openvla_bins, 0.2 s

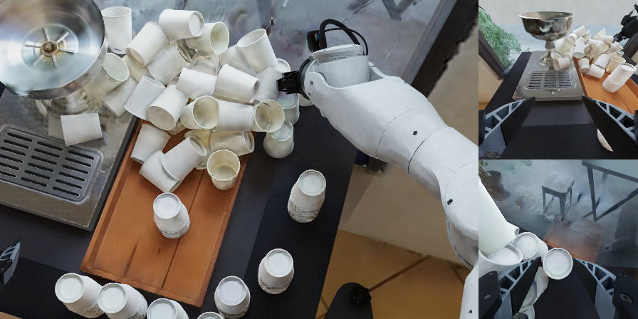R 132 -149 1131, -9 -15 98, 98 -17 6, 55. L -387 122 926, 28 -50 82, 94 31 -14, 80. Camera 1061, 0 -36 -93

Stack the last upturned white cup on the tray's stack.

128 128 129 128 127 127 138 128 128 128 128 128 128 255
